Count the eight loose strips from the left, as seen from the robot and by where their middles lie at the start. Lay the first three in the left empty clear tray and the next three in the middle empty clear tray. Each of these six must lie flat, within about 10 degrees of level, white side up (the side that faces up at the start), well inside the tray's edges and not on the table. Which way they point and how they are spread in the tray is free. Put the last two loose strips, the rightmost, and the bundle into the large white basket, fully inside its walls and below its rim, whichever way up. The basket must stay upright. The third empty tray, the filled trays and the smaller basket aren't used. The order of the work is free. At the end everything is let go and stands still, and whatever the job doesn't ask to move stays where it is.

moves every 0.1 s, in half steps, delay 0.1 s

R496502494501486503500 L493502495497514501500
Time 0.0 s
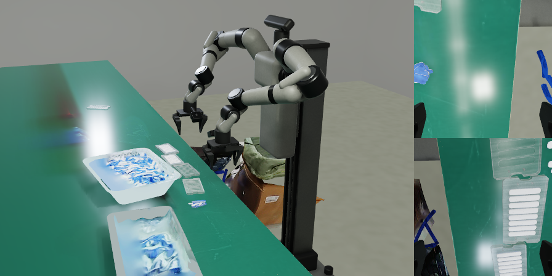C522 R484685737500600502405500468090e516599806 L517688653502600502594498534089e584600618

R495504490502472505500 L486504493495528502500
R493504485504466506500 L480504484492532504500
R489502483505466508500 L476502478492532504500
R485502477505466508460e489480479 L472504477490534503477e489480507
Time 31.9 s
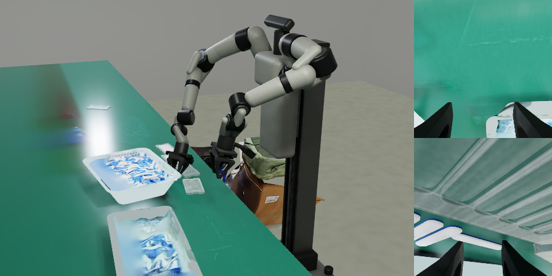C522 R468718696477583449591500458029e498615776 L509682620475596492526499403047e591586622

R499504502
R501504503
R501504503
R499504502
R501504503
R499504502
R501504503
R501504503
R499504502
R499504504
R501504504
R501504504
R499504502
R499504504503510499496
R499504504503520499500
R499504504500528500495
R503504503500532500500
R502506507501538498500
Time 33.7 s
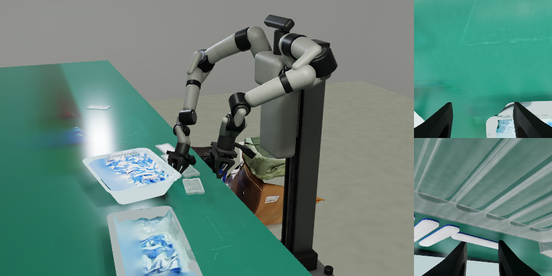C522 R467718695468583454583501444023e498615777 L509682620475596492526499403047e591586622

R502506507501540496500
R503508510501540496500
R503506510501540498500
R503506510501540498500
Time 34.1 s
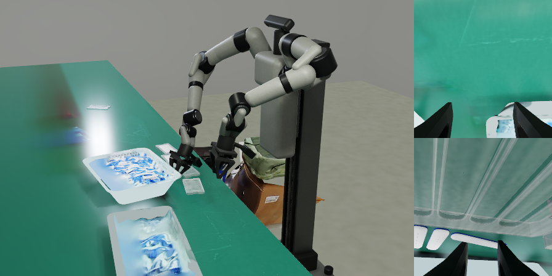C522 R467718696458583462567500426023e499618778 L509682620475596492526499403047e591586622

R505508510501540496500
R504508512501540496495
R505506510501540496495
R505508508501538496500
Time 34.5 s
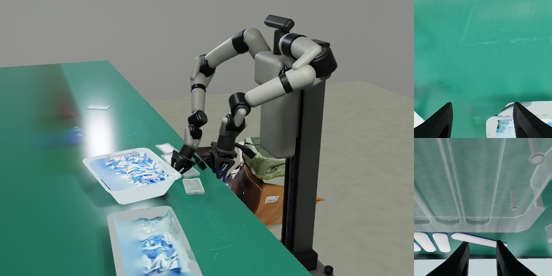C522 R467718696449582475543499410020e499621779 L509682620475596492526499403047e591586622

R506508506503538497500
R508508503501536496500
R510508502501536496500
R510506502501520496505
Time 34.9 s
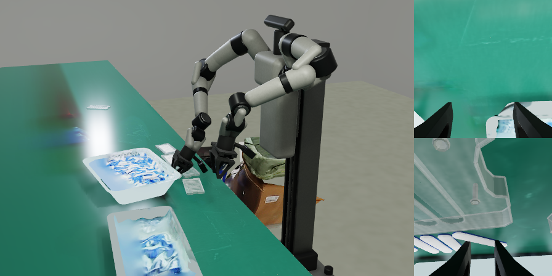C522 R465718698444582490517499401018e500626778 L509682620475596492526499403047e591586622

R513504500501506496505
R508492501500492494500
R506482502502484490500
R497478503503474491500
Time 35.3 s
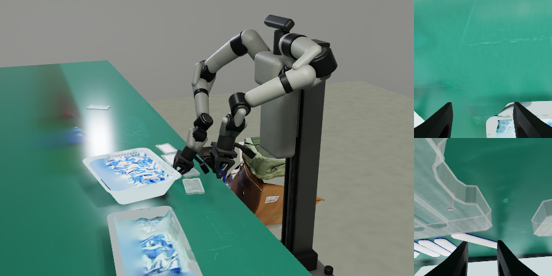C522 R469717697448585490518499402022e499625777 L509682620475596492526499403047e591586622

R492484505505468493500
R493486502505466493500
R490488503505466491500
R488486504505464491500
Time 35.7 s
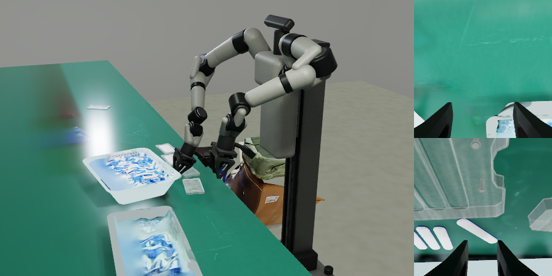C522 R469716696456588481540500408022e499620778 L509682620475596493526499403047e591586622

R489482502505464493500
R489484500504466495500
R491484497504466495500
R491494495503480497500
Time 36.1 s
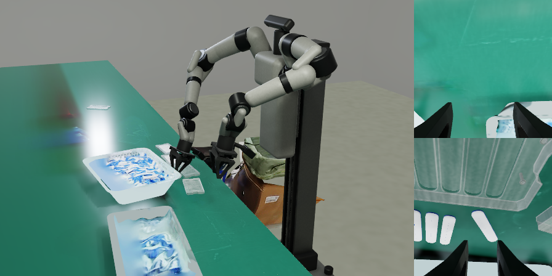C522 R469714698468591475561500421022e498614777 L509682620475596493526499403047e591586622

R493498491500492500500
R498506493
R498510499
R503510499
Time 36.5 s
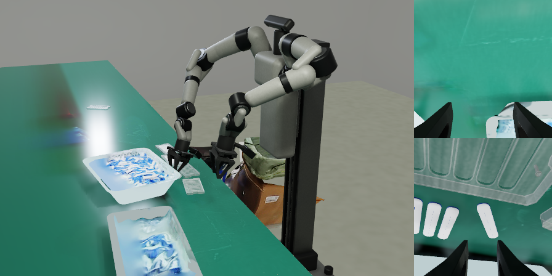C522 R467715697469592474566501425022e497614776 L509682620475596493526499403047e591586622

R503504499
hold
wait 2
R504500495497488501500
R505500493495474502500
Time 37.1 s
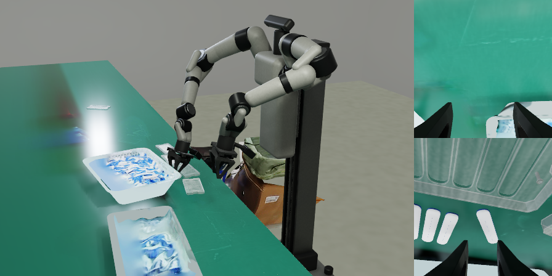C522 R467715696470591471569500427022e497614776 L509682620475596493526499403047e591586622

R506502496494470504500
R504502499496470505500
R502504501499484504500
R496506501
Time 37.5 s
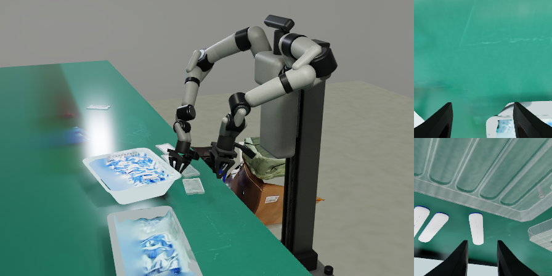C522 R469716696474589464580499441022e497614775 L509682620475596493526499403047e591586622

R499506497
R498508499
R499512502
R499514502
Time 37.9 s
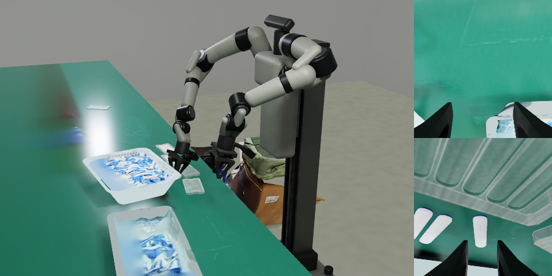C522 R468717696474589464581500441022e497614775 L509682620475596493526499403047e591586622

R503512499
R503508499
R503504499
R503504499
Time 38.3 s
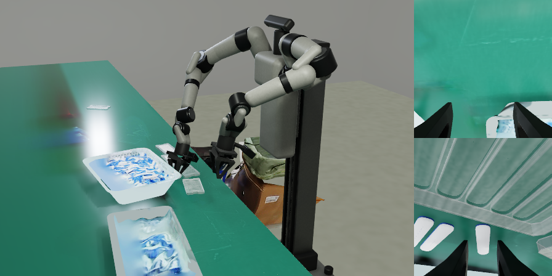C522 R468718696473589464581500441022e497615775 L509682620475596493526499403047e591586622

R503504499
R503504499
R503504499
R503504499
R503504499
R503504499500500500495
R503504499500500500495
R502504501500500500495
R501504503500500500495
R501504503500500500495
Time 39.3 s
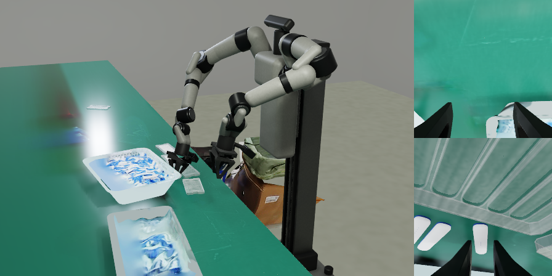C522 R468718695473589464581500441015e497615774 L509682620475596493526499403047e591586622

R501504503500500500495
R501504503500500500495
R501504503501500498495
R501504503501500498495
